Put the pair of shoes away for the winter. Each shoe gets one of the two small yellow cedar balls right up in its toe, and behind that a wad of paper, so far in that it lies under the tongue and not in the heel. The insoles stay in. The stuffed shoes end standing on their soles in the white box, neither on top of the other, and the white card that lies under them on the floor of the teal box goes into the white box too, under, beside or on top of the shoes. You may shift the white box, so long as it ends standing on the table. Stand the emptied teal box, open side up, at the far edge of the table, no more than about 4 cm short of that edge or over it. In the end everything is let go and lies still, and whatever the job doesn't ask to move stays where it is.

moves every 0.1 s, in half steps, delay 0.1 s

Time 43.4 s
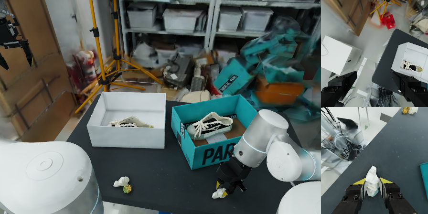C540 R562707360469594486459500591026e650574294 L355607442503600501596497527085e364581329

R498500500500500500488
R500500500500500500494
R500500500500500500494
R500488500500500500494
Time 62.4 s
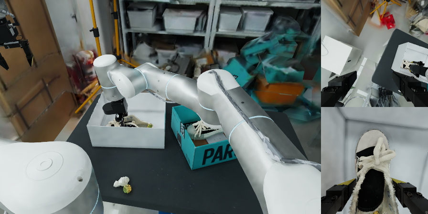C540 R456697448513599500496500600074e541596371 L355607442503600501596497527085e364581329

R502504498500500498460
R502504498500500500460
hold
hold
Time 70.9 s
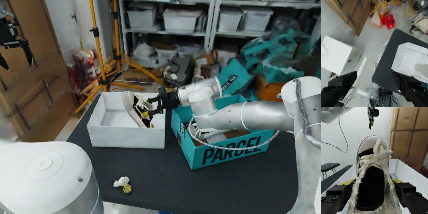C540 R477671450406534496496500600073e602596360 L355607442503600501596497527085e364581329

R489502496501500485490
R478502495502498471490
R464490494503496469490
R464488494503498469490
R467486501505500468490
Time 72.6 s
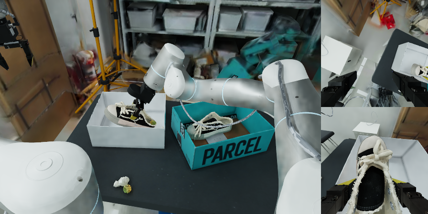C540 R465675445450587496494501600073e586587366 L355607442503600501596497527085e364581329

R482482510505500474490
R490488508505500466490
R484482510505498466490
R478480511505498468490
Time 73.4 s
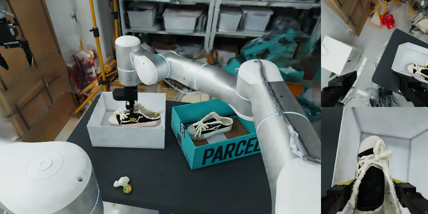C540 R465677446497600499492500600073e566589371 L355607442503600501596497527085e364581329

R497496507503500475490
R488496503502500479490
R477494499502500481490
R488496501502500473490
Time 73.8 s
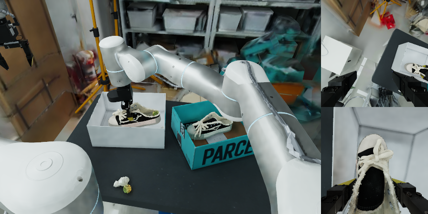C540 R465676446516599501492500600072e554590371 L355607442503600501596497527085e364581329

R490498500502500479490
R481498496502498479490
R494500501502498471490
R490502500501500477490
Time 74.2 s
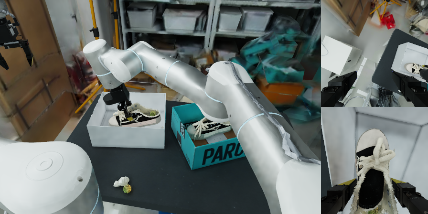C540 R466677447536593503492500600071e540590370 L355607442503600501596497527085e364581329

R483502496502500479490
R496504501504500471490
R498506500503500475490
R489504494500500490460
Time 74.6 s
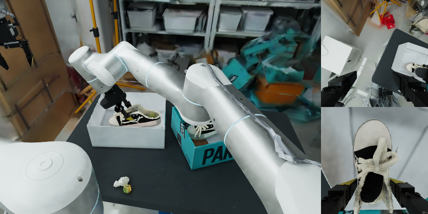C540 R464677446551586505491500600069e526590367 L355607442503600501596497527085e364581329

R496500499500500498460
R507500505500502500460
R505500505
R505498503
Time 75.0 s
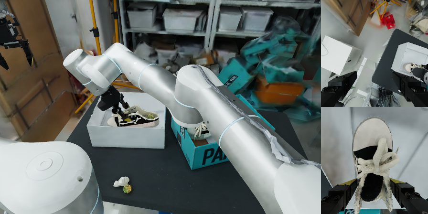C540 R463677446551586504491500600068e522590365 L355607442503600501596497527085e364581329

R503498503
hold
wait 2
R492510500501502504490
R484520501500504508490
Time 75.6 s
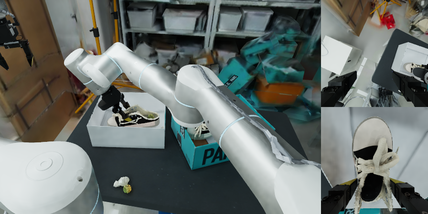C540 R463678446550586504492500600068e522591366 L355607442503600501596497527085e364581329

R484526500498504509490
R484524500500506510490
R477524497500504510490
R477524499498504511490
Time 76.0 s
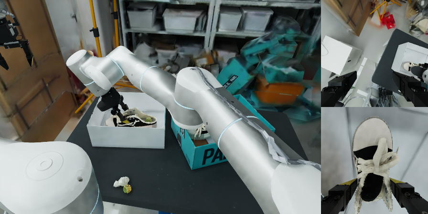C540 R459682447545589503495499600068e521592366 L355607442503600501596497527085e364581329

R482524500498506511490
R485520499498504509490
R483520498498504509490
R482522500500506508490
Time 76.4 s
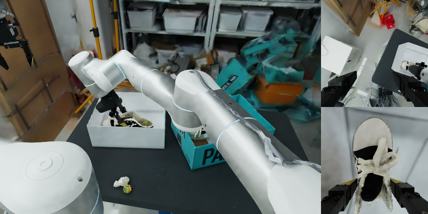C540 R456687447539592501497500600068e521595366 L355607442503600501596497527085e364581329

R484524500500506508490
R485526497498502509490
R489528496500500508490
R496528499499500506490
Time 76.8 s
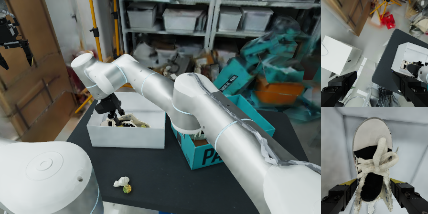C540 R453691447534594500500500600068e521597365 L355607442503600501596497527085e364581329

R502522500
R500514500
R498506500500500500518
R500504500500500500518
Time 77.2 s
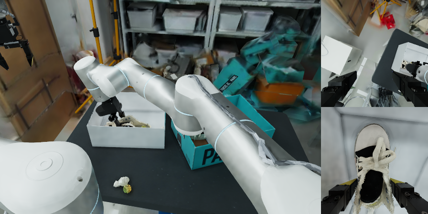C540 R453695447533595500500500600069e522598366 L355607442503600501596497527085e364581329

R500504498500500500516
R500504498
hold
hold
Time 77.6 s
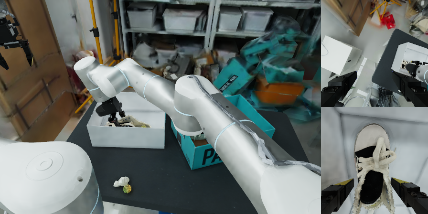C540 R454695447533594500499500600084e526598367 L355607442503600501596497527085e364581329

hold
R508504498500500516500
R518506498501500531500
R539500510500500518500
R543500507501498516500
R513504493499498525500
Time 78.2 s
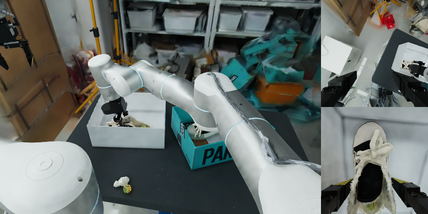C540 R456696447517598500500500600084e539598370 L355607442503600501596497527085e364581329

R527508494500498520500
R538508504500500516500
R528506498500498518500
R526508496500498516500
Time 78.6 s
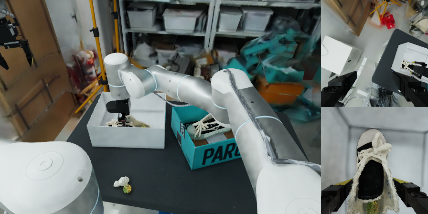C540 R457696447500600500500500600084e552596372 L355607442503600501596497527085e364581329

R528510496501498512500
R524510497501498512500
R519510494499498513500
R521510495498500511500
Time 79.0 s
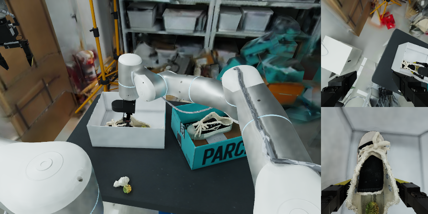C540 R460696447488599500499500600084e561593372 L355607442503600501596497527085e364581329

R520510498500500508500
R518508496499500506500
R515508495499500506500
R512506497499498506500
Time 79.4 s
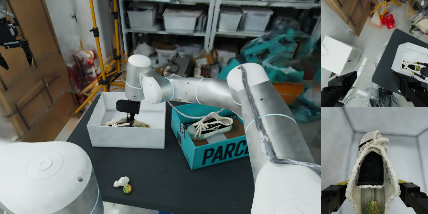C540 R462697447480598500499500600084e565592371 L355607442503600501596497527085e364581329

R514508497499498504500
R512508497499500506500
R511508495499500506500
R515508495499500504500
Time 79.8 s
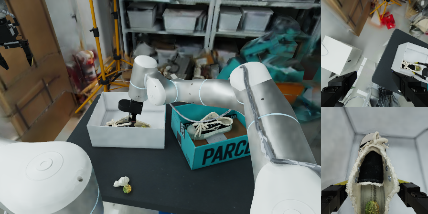C540 R463697447475597499498500600084e568590371 L355607442503600501596497527085e364581329

R513508495501500504500
R512506497501500506500
R511508495499498506500
R513508495499500506500
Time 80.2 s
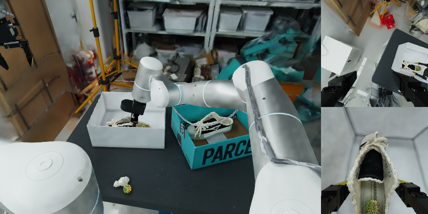C540 R464697447469595500498500600084e570589370 L355607442503600501596497527085e364581329

R514508497499500506500
R513508495499498504500
R509508496
R505506497
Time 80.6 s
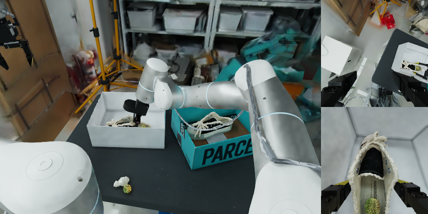C540 R465697447466594500498500600084e572588370 L355607442503600501596497527085e364581329

R502504498
R502502498
R502502498
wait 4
R500500500500500500460
R500500500500500500460
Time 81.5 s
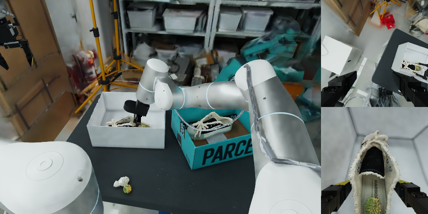C540 R466698446466594499498500600078e572588370 L355607442503600501596497527085e364581329

R500500500500500500460
R500500500500500500460
R500500500500500500460
R500500500500500500460
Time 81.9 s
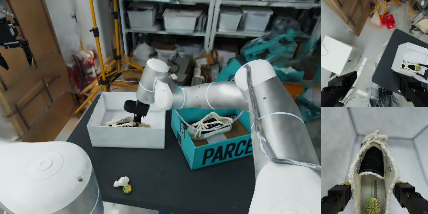C540 R466698446466594499498500600070e572588370 L355607442503600501596497527085e364581329

R496492501499500488490
R490482500501500475490
R479472505502500479490
R467462507500500484490
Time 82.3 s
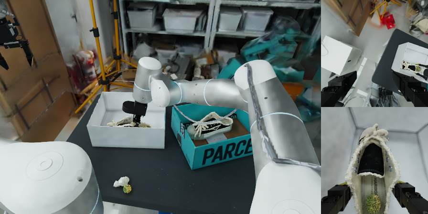C540 R467697445480598499498501600070e569589371 L355607442503600501596497527085e364581329

R467460509502500483490
R463456508502500483490
R464464506502500489490
R464464506500500492490
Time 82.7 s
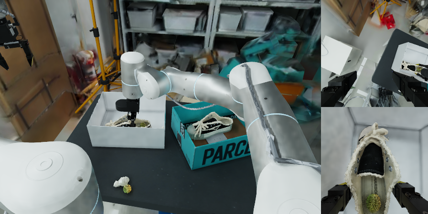C540 R464692446495600500497500600069e563592371 L355607442503600501596497527085e364581329

R472468504501502487490
R466464503501502485490
R461464500499500486490
R459464501499500488490
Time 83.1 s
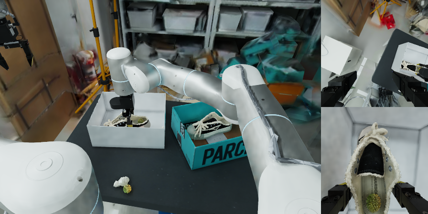C540 R463688446508600500498500600069e555594372 L355607442503600501596497527085e364581329

R459466501501500485490
R461466498501500485490
R460468496499500488490
R463470498499500486490
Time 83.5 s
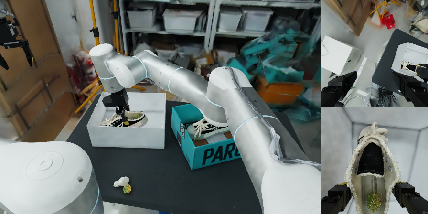C540 R459683447521598501498500600069e542595371 L355607442503600501596497527085e364581329

R465472499499500484490
R460472494499500486490
R461474492499502486490
R472482494498502492490
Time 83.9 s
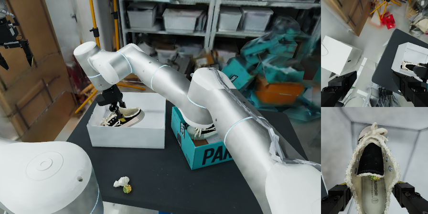C540 R456678447533595501498500600069e530594369 L355607442503600501596497527085e364581329

R480494492
R496498499
hold
hold
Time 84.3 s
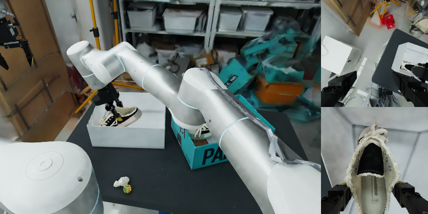C540 R453677446535594500498500600069e524593367 L355607442503600501596497527085e364581329

R498498498
R496498499
hold
hold
hold
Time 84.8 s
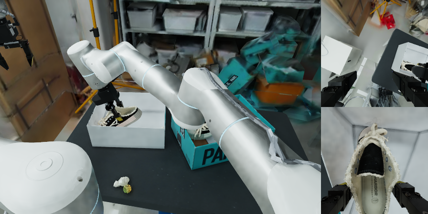C540 R453677447534594500499500600069e524593367 L355607442503600501596497527085e364581329

hold
hold
hold
hold
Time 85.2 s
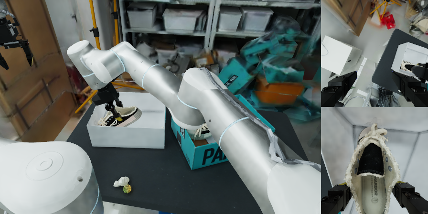C540 R453677446534594500498500600069e524593367 L355607442503600501596497527085e364581329

hold
hold
hold
hold
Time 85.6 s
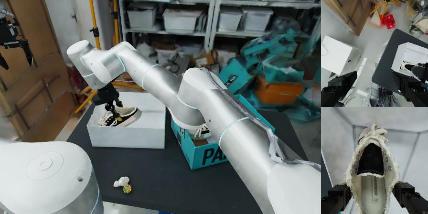C540 R453677446534594500498500600069e525593367 L355607442503600501596497527085e364581329

R508508500501500506490
R515518501501500512490
R532524505501498514490
R537524508501500512490
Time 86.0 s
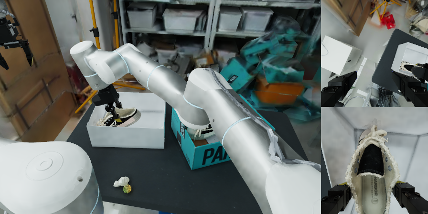C540 R453680446526596500498500600069e532595369 L355607442503600501596497527085e364581329

R536524504501500512490
R529526502501500514490
R533528503501500512490
R533526503500500510490
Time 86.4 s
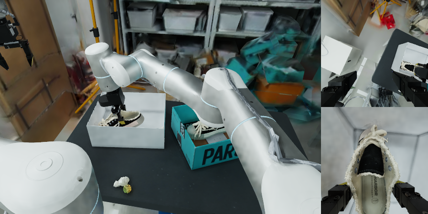C540 R456683446517599500498500600069e543595371 L355607442503600501596497527085e364581329

R531526503500500510490
R531528501501500512490
R533532501499500513490
R535530501498500511490
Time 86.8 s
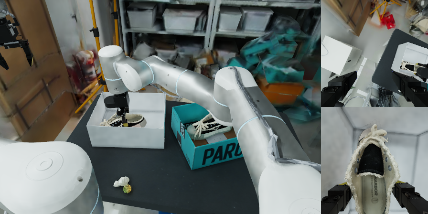C540 R458688446506600500498500600069e553595372 L355607442503600501596497527085e364581329

R533530501501500512490
R531532499501500514490
R534536499499500513490
R533530499500500508490
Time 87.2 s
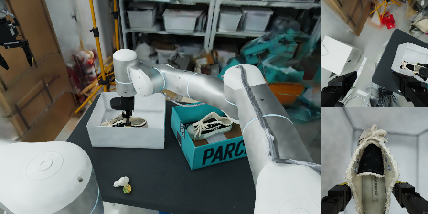C540 R461692447494600500498500600069e561593372 L355607442503600501596497527085e364581329

R528526498500502508490
R524526497499500513490
R526526498499500513490
R530526497500502508490
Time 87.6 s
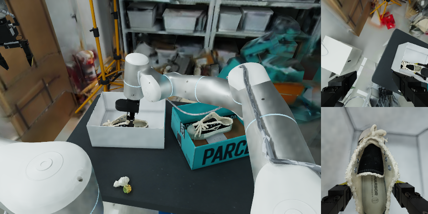C540 R463696447484599500498500600069e565591371 L355607442503600501596497527085e364581329

R524518497498500502517
R518512496498500498517
R510506498500500498515
R508504500
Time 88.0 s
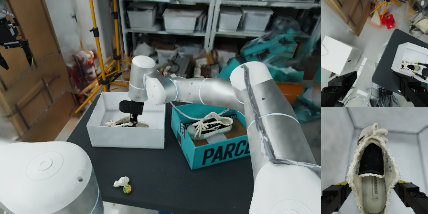C540 R465698447481598499498500600084e568590371 L355607442503600501596497527085e364581329

R508504498
R508504498
R508504500
R510494500
